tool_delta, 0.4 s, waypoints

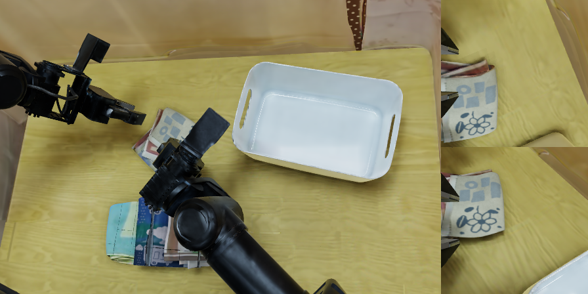R -239 773 221, -16 88 45, 70 43 -57, 44. L -359 774 320, 47 88 6, 73 -35 -59, 44. Camera 860, -19 94 28, 98 20 0

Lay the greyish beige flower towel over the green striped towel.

R490523549500499499500 L483488547501501499501
